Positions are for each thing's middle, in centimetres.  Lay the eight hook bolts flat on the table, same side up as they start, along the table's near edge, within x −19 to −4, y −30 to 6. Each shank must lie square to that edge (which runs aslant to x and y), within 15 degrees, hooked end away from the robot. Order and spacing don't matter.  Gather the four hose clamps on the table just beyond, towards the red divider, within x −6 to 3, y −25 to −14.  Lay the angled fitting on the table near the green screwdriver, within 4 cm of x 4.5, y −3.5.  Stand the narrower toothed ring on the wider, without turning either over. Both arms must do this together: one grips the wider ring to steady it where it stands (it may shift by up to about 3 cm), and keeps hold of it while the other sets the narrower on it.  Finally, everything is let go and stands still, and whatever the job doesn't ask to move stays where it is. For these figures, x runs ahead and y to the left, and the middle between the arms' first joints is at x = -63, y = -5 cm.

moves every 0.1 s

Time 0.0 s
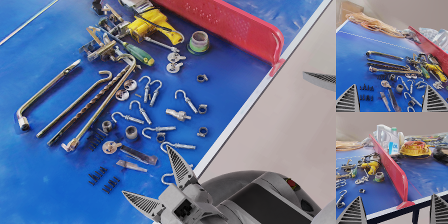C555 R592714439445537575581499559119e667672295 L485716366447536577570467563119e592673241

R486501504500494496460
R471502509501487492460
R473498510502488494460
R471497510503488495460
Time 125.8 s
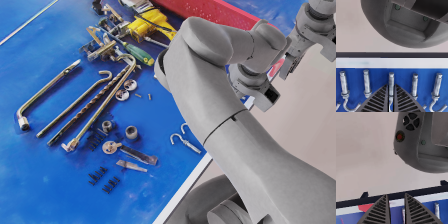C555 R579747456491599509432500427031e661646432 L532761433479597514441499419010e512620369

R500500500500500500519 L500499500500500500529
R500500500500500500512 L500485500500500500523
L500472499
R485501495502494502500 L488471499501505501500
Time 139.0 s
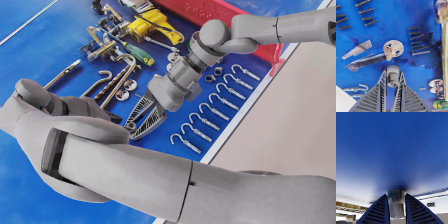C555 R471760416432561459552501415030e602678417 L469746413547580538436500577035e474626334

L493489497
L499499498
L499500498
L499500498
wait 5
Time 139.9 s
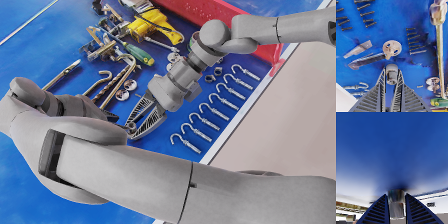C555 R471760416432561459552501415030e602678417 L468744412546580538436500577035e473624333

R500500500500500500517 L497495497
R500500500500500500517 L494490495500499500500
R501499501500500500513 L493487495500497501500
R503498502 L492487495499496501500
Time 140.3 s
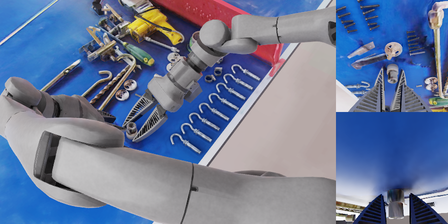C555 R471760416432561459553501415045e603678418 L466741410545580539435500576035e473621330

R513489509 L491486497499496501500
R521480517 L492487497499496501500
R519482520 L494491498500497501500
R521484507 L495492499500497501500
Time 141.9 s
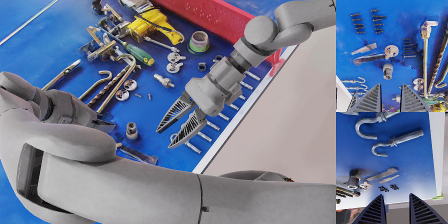C555 R495742399432561459553502415045e634667432 L459732407536583541425500566035e472610320

R505500496 L499498501e498500493
R504500498 L500498501e498500493
R504501498 L500501498500498500500
R504501498 L501502498
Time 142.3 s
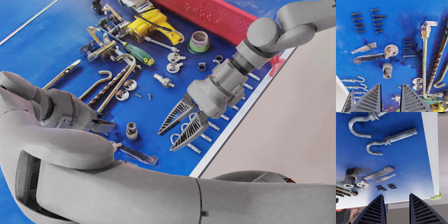C555 R496741397432561459553502415045e636667433 L459732407536583542424500565035e471610318

R505501498 L499500500
R504501499
R502501501
R501502502
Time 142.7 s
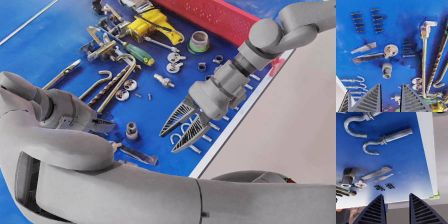C555 R496741396432561459553502415045e636666433 L459732407535583542424500565035e471610317

R501502503
R501502503
R501502502
R501501502
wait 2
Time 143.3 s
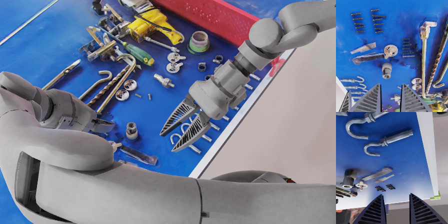C555 R497741397432561459552502415045e636666433 L459732407535583542424499565035e471610317

hold
hold
hold
hold
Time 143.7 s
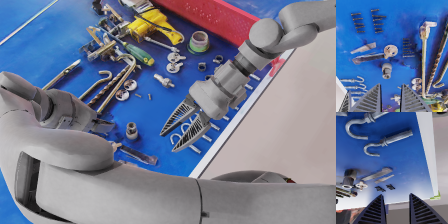C555 R497741397432561459552502415045e637666433 L459732407535583542424499565035e471610317

hold
hold
hold
hold
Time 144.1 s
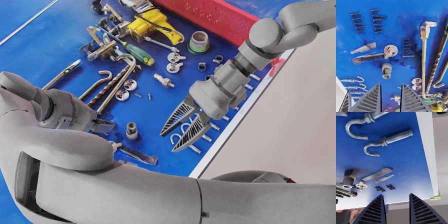C555 R497741397432561459552502415045e637666433 L459732407535583542424499565035e471610317

hold
hold
hold
hold
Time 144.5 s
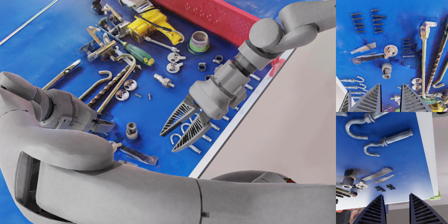C555 R497741397432561459552502415045e637666433 L459732407535583542424499565035e471610317

done
